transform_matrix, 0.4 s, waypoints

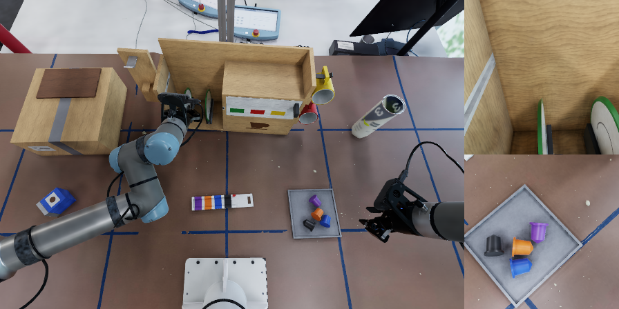R 237 -422 153, 11 13 -98, 75 -66 0, 43. L 633 140 115, 78 -5 -62, -8 -100 -2, 17. Camera 196 -10 811, 34 -2 -94, -2 -100 2
right matrix: 0.648 0.753 0.114 0.237 0.741 -0.658 0.134 -0.422 0.176 -0.002 -0.984 0.153; gripper: 0.043
left matrix: 0.619 -0.082 0.781 0.633 -0.070 -0.996 -0.049 0.140 0.782 -0.025 -0.622 0.115; gripper: 0.017

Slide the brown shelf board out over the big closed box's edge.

right matrix: 0.648 0.753 0.114 0.237 0.741 -0.658 0.132 -0.423 0.175 -0.001 -0.985 0.153
left matrix: 0.635 -0.081 0.768 0.569 -0.069 -0.996 -0.047 0.167 0.769 -0.023 -0.638 0.160; gripper: 0.021
